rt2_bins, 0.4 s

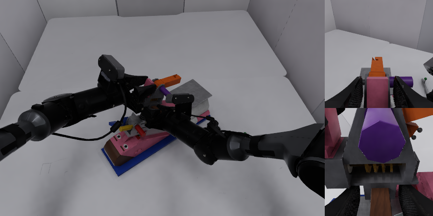R 426 37 179, 75 62 -22, 47 -74 -49, 43. L 435 41 269, 52 -83 -23, -85 -53 -1, 33. Camera 7 37 688, 63 -5 -77, -8 -100 0

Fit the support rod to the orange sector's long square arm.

0 120 122 130 128 128 128 142 123 136 131 128 128 128 167
